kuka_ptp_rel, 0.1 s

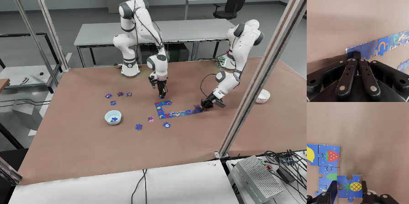R joints 19 15 10 -142 -2 158 109, 419 -282 48, 0 2 -100, -98 -20 -1, 44. L joints -20 56 -22 -87 -29 157 -6, 587 7 16, 1 -57 -82, 1 -82 57, 0. Camera 1492 -486 987, -73 9 -68, 12 99 0

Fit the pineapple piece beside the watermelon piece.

R: PTP_REL {A1 1.01, A2 1.28, A3 -0.04, A4 2.12, A5 -0.04, A6 -0.78, A7 1.76}
R: GRIP(33.4)
L: GRIP(0.0)
